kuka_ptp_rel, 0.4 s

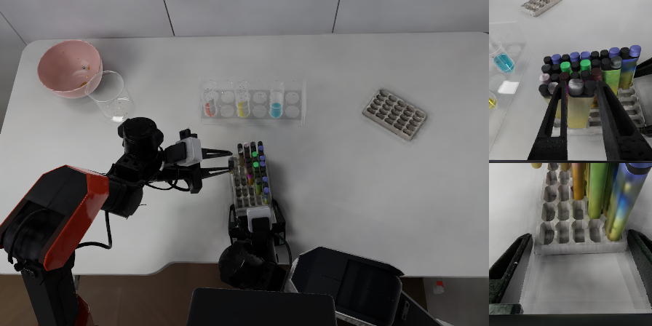R joints 69 127 -43 -51 -55 33, 277 10 14, 92 14 -36, 14 -99 -2, 78. L joints -20 116 -43 -50 -56 31, 340 61 104, 18 -95 -24, -97 -15 -17, 22. Camera 8 -15 868, 40 5 -92, 3 -100 -4

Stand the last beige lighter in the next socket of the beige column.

R: GRIP(66.0)
L: PTP_REL {A1 -1.16, A2 1.94, A3 -0.39, A4 -2.28, A5 1.11, A6 -0.78}
L: GRIP(0.0)
